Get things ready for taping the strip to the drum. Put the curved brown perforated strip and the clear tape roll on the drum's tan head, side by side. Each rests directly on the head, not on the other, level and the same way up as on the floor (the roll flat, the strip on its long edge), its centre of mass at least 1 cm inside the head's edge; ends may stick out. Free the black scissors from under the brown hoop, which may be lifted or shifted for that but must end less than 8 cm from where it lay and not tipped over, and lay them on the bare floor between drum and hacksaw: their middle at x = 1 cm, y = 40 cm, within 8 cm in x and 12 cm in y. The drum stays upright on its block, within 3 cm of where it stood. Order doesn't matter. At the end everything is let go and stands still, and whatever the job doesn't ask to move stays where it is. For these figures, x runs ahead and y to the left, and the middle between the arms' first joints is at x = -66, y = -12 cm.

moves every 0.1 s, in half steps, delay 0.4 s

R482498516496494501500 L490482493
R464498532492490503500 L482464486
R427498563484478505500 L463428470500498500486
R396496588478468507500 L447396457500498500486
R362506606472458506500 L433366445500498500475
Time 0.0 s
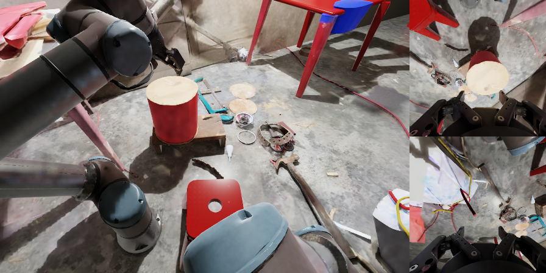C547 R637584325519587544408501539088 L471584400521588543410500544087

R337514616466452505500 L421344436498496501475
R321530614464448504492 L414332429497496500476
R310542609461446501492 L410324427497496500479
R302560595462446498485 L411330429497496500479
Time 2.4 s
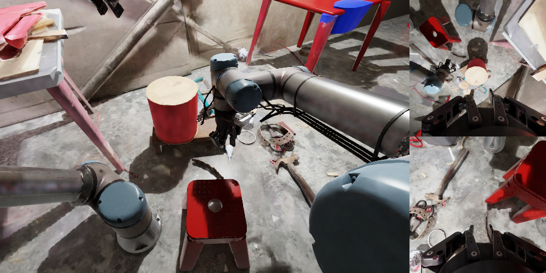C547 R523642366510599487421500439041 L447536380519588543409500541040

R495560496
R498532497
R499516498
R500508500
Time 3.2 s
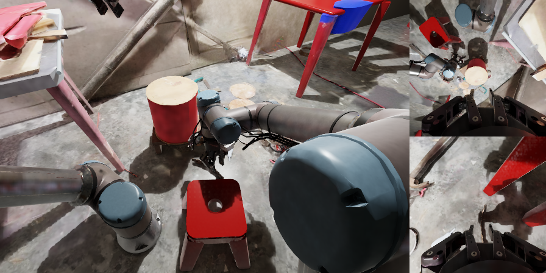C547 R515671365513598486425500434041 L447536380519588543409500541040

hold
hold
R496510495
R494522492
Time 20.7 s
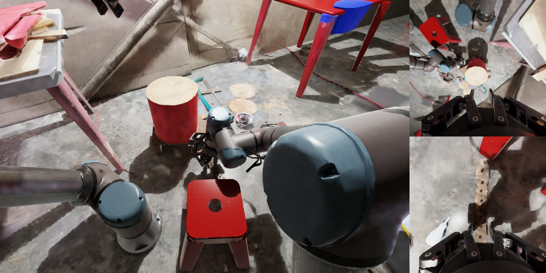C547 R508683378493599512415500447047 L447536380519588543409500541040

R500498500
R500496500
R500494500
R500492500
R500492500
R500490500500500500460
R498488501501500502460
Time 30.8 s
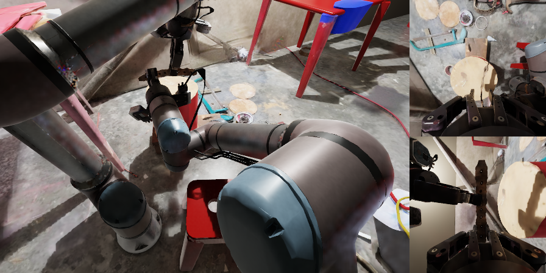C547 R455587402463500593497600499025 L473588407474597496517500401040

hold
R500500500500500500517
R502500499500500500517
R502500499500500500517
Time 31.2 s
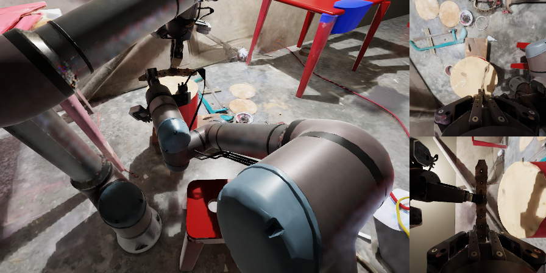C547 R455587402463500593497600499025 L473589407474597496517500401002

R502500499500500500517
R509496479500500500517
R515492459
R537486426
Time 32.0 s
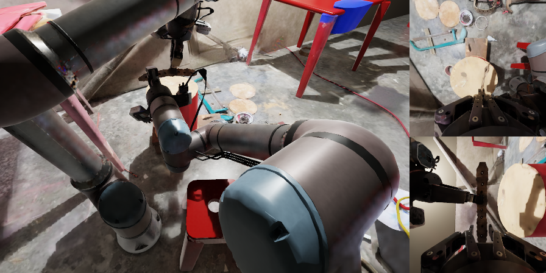C547 R456587401463500593497600499042 L473589407474597496517500401002

R634470382500486500495 L496508501500522500498
R616474401500488500494 L491518501499546498498
R595480420500490500490 L490524503500564497498
R564488446500494500500 L487532502500584497498
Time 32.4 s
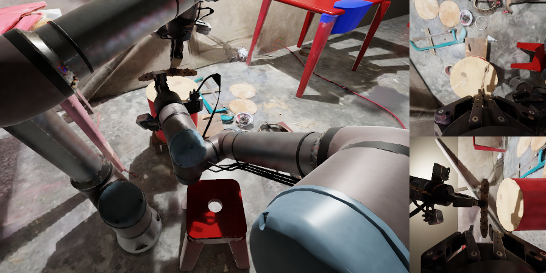C547 R463584389462500592497600499042 L473589407474597496517500401002

R540494466 L485538503500598497498
R521498482 L485542503500600497498
R510500490 L485546503500598497498
R504502495 L487554502500580500498
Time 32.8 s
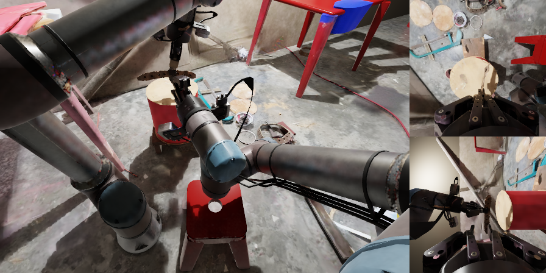C547 R480580375456500590497600499037 L472591407474597499501500400002

L490560503500564500498
L491562501500544500498
L496562501500528500498
L497546502500516500498
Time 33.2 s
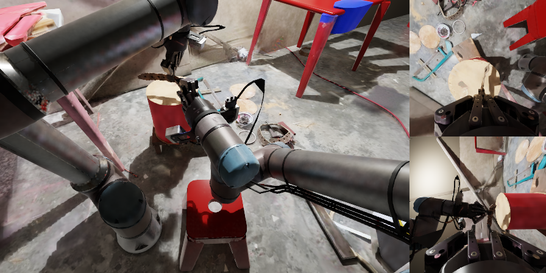C547 R484579372456500590497600499032 L470596408478597509462500408002

L498530501502508499498
L498516501
L498508501
hold
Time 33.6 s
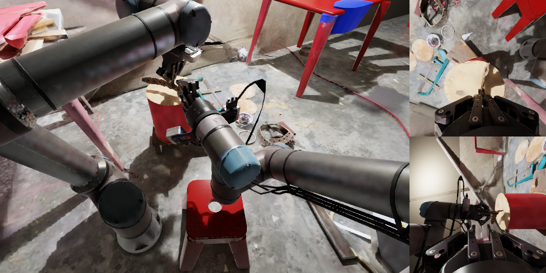C547 R484579372455500590497600499032 L469603408480597513443500418002

hold
hold
hold
hold
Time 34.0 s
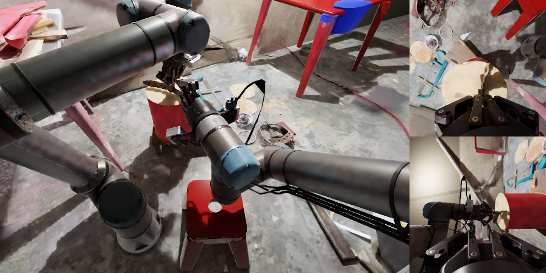C547 R484579372455500590497600499032 L469606408481597514441500419002

L500504500
L500510500
L500510500
L500508500
L500504500498500501528
L500502500498500501528
L500502500498500501528
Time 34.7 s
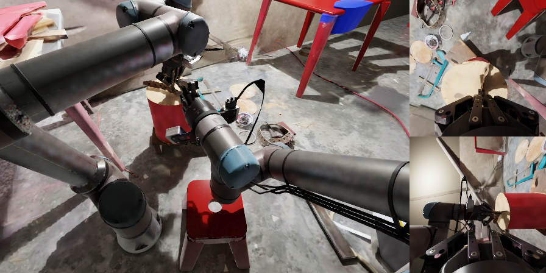C547 R484579372455500590497600499032 L469606408481597515441500420002

L502502499500500500528
L502500499500500500515
hold
hold
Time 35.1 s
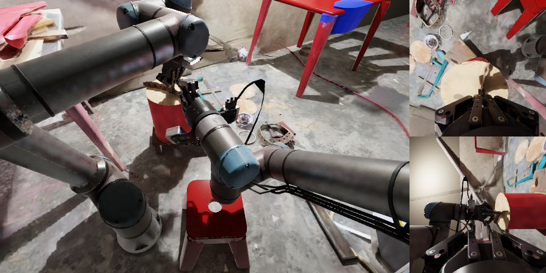C547 R484579372455500590497600499032 L469607408481597514441500420008

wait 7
R521504505491506504500 L501476502
R540510508481514511500 L501452502
R583520516462528523500 L504404502504494505505
R620528522446540532500 L507366502507488512505
R653536527431552541500 L548356512517476527511
R676544527420560546500 L589358520528464542511
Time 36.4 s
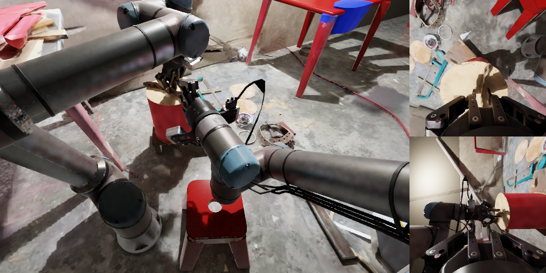C547 R484579372455500590497600498032 L469607408481597514441500420029

R690550530414566548500 L638400526527464544511
R696556530411568550500 L674442531526468543510
R696564535409570552500 L687496549519470536509
R694568539407570553500 L690538564514472529508
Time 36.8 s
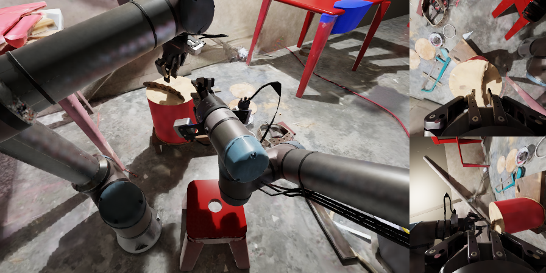C547 R494582374466512593486597483032 L470595408477596515443500418034

R689582548407570553500 L658576598510466525509
R683592554407570553500 L625602624509460523508
R672606565409570552500 L565616646507450522508
R663616574411568550500 L512622662505442521507
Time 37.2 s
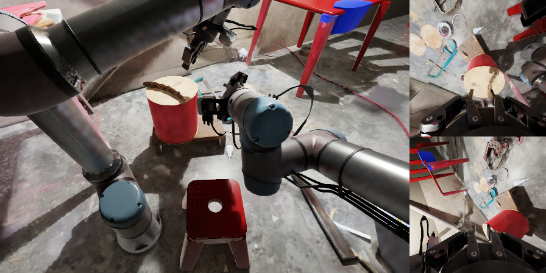C547 R520589379488545588455577454032 L489584412456588520457500409044

R649630585415566550500 L455620662503434520500
R637638593418562547500 L414616657503428520500
R625646600423560544500 L381618642500426520500
R616652604425556543500 L359620625499424518500
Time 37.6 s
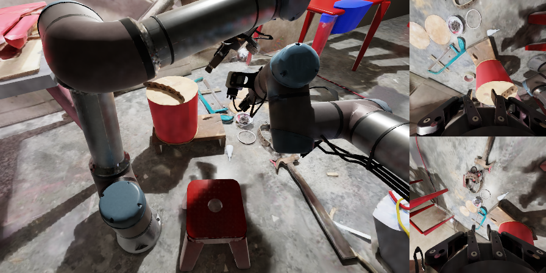C547 R539599385497571570431549447032 L505593423446583517470500405052

R607658605429554542500 L351632604497428517500
R601664607431552541500 L349644588497434517500
R582676599439546535500 L356660568496442515500
R565688589445542530500 L364674555496448515500
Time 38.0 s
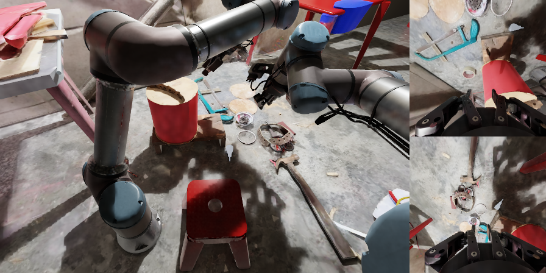C547 R558617397495592538409511460032 L497608444436577499501500400055

R537690567458532523500 L378686537497456512500
R514690547470522517500 L389694524495462511500
R498662528481514511500 L408680510496470508500
R489634515490508507500 L421664501495478506500
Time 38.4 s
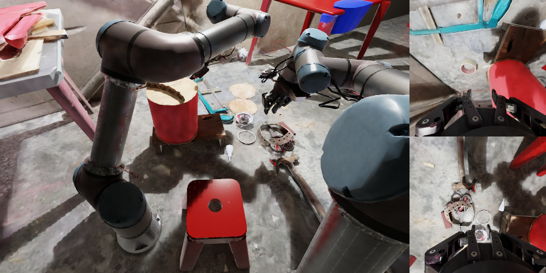C547 R570637410484598512403487480032 L480625456434572480529500404055

R489590508495504504500 L436636494496484505500
R490558503 L449614491496488505500
R493532500 L464578492497492502500
R496518501 L478552494498494501500
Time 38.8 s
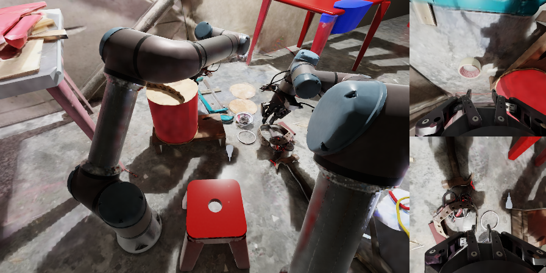C547 R573656416477597501403477493032 L468644460435569469543500410055

R497510500 L488530497
R497506500 L493518498
R497504500 L496510498
R498504501 L496508498
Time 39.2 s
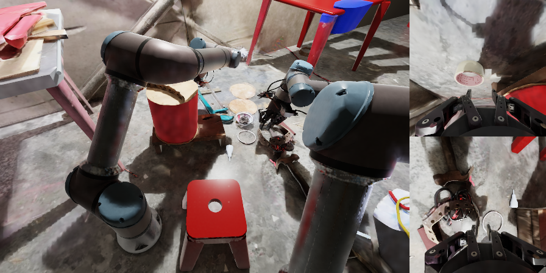C547 R572666417476597499403476495032 L460659459435567464549500413055

L499506498
L499506498
L499504498
L499504498
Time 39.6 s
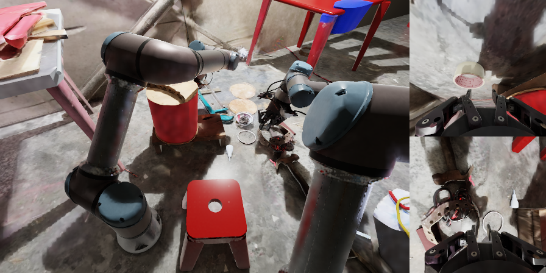C547 R572667417476597499403476495032 L459662459436567463550500413055

L499504498
L499504498
L499504498
L499504498
L499504498
R497514500 L495514494
R494530499500502500500 L492524489
R489550498500504500500 L487540482
R485568496500506500500 L482552479
R485570496500506500500 L478558477
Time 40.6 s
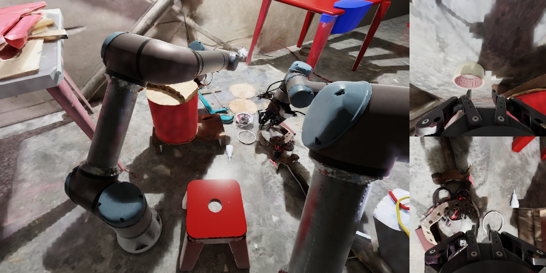C547 R572668417476597499403476495032 L459663459436567462550500414055

R488566497 L476562478
R490550497 L477554482
R495534496 L481546487
R496520495 L487532492
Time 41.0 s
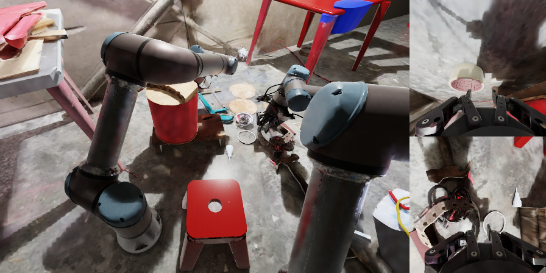C547 R571672418476597500403476496032 L457668457436567462551499414055

R498510497 L492520496
R498506497 L494510499
R498504497 L497504500
R499504496
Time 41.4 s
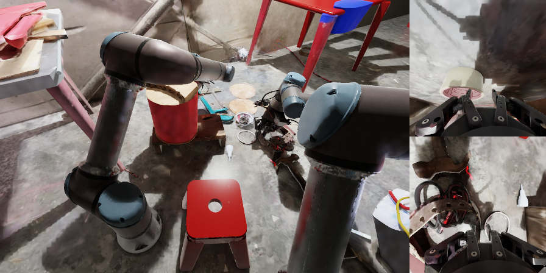C547 R570678418476597500403476498032 L455674454436567462551499414055

R500504497
R500502497
hold
hold
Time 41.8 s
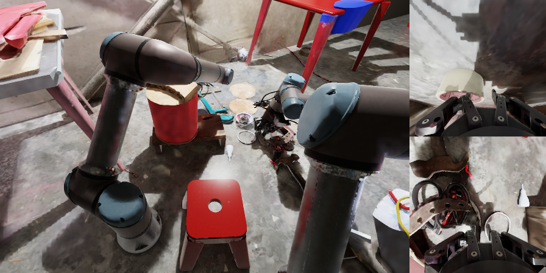C547 R569679418476597500403476498032 L454677454436567462551500414055

R500500497500502500468 L501496502500500500460
R500498497500502500468 L501494502500500500460
R500498497500502500468 L501494502500500500460
L501496502
R500496500500500500476 L501496502500500500460
R500496500500500500490 L501498502500500500473
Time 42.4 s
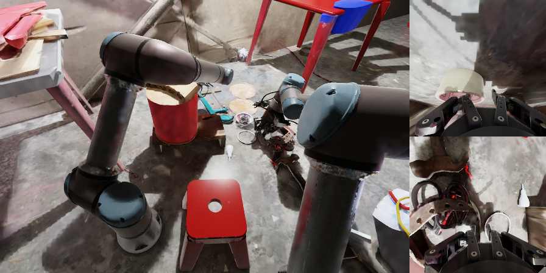C547 R569680417476597500403476498032 L454677454436567462550500414055

L501498502500500500485
L501498502500500500485
R501474502 L508478501500500500485
R501450502 L517458500
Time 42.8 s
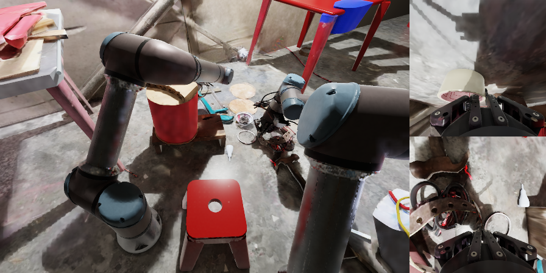C547 R569680417476597500403476499002 L454677454436567462550499414015

R504402502 L533416498
R507360500 L550378493502502499490
R538334494 L566346489502506499490
R569320486 L580324484502510499490
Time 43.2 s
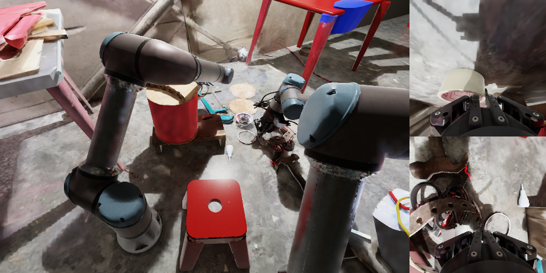C547 R569679417476597500403476499002 L454676454436566462550499414015

R617340477 L594316476502514499490
R654364470 L603312472502518499490
R683388463 L611312466502522499490
R701406460 L614312463502524499490
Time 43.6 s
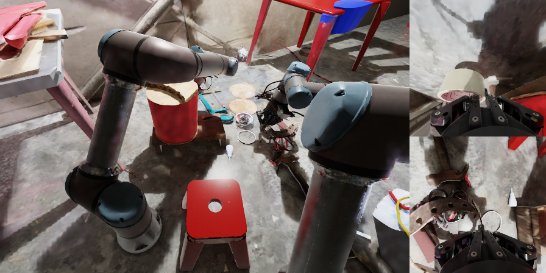C547 R571665417476597500403476499001 L459663453435566463549499413015

R710416458 L617314459500526500490
R713422456 L618316458500526500490
R707426458 L620316457500528500490
R700430458 L620316457500528500490
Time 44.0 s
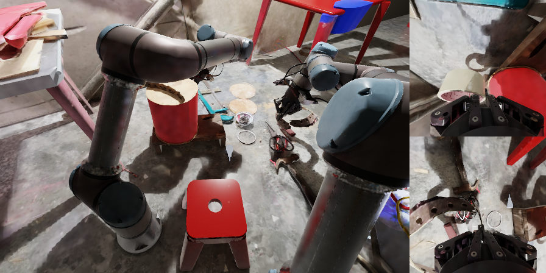C547 R587648414475597500403475499001 L471641450433567468543500410015

R667442464 L610318444502518499490
R638452471 L599318432502510499490
R595468480 L548358400502472499490
R558482488 L501396373500440500490
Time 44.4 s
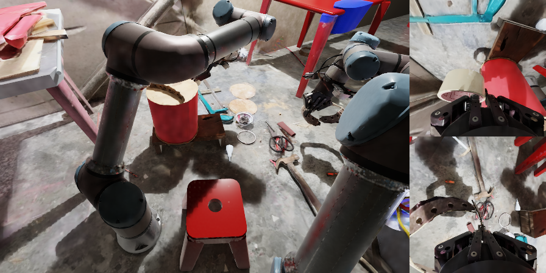C547 R609639410475597500403475499001 L484622446430566474534499406015

R532492494 L455442360500416500490
R518498497 L425474357500400500490
R509500499 L424504379500410500490
R504502499 L432528401500424500490
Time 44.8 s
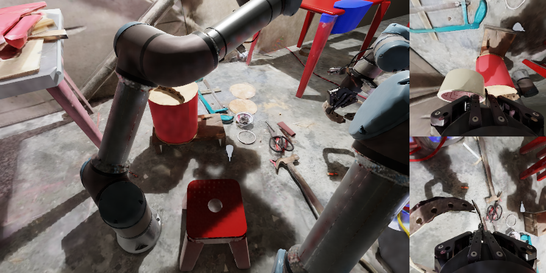C547 R628632406476597500403476499001 L496600440429567479528500404015

L452544431500446500486
L467554455500464500487
L481544474500478500487
L489530485500488500490
